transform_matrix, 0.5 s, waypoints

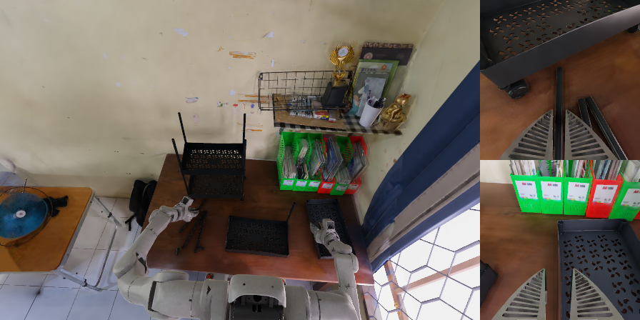R 497 -367 92, 70 8 -71, 11 -99 0, 39. L 563 337 19, 50 -27 -82, -47 -88 0, 15. Camera -103 43 1389, 62 3 -78, 7 -100 2
right matrix: 0.702 0.112 0.703 0.497 0.080 -0.994 0.078 -0.367 0.708 0.001 -0.707 0.092; gripper: 0.039
left matrix: 0.725 -0.472 0.502 0.563 -0.388 -0.882 -0.268 0.337 0.569 0.000 -0.822 0.019; gripper: 0.015

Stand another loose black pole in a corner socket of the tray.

right matrix: 0.701 0.112 0.704 0.497 0.080 -0.994 0.079 -0.367 0.708 0.001 -0.706 0.092; gripper: 0.040
left matrix: 0.720 -0.475 0.506 0.563 -0.391 -0.880 -0.270 0.337 0.573 -0.003 -0.819 0.020; gripper: 0.000
